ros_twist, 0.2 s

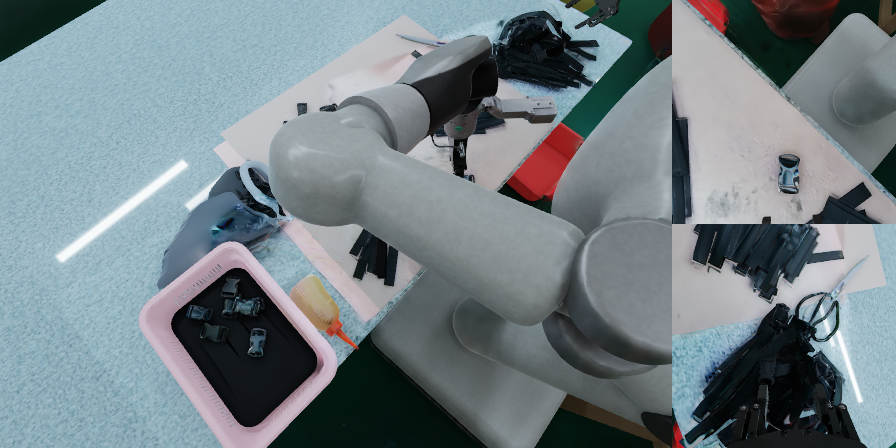R 292 -499 172, 46 37 -81, 88 -29 37, 45. L 261 -56 69, -15 -15 -98, -72 69 1, 40. Camera 126 444 795, 28 -28 -92, -71 -70 0

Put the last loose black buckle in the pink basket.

right_twist: {linear: {x: 0.000, y: 0.000, z: 0.000}, angular: {x: 0.00, y: 0.00, z: 0.00}}
right_gripper: {position: 0.046}
left_twist: {linear: {x: -0.001, y: 0.001, z: 0.002}, angular: {x: -0.01, y: 0.01, z: 0.01}}
left_gripper: {position: 0.041}
